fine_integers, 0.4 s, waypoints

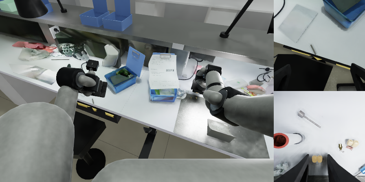R 633 -310 13, 39 -15 -91, -38 -93 -1, 28. L 510 263 160, 61 10 -79, -6 -98 -18, 89. Base. Camera 65 61 605, 70 0 -72, 0 -100 0
63326,-30975,1323,29475,-5824,6437,2788,50958,26348,16047,-28275,1797,-9564,8878,0,0,0

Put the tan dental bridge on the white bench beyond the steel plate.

63076,-31941,3474,29336,-5977,6337,3177,50959,26341,16040,-28288,1805,-9583,8878,-4,1,7
